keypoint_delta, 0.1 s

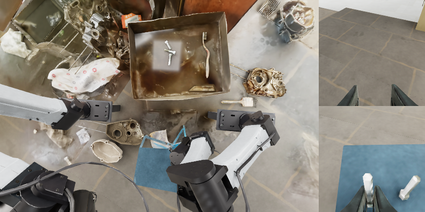R 69 645 -313, -18 43 -89, -98 -1 20, 10. L -159 287 -340, -9 35 -93, -100 -1 10, 35. Camera 933, -3 100 0, 100 3 0

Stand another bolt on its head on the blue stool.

R502503498495500501515501497 L500500500496500501505500500
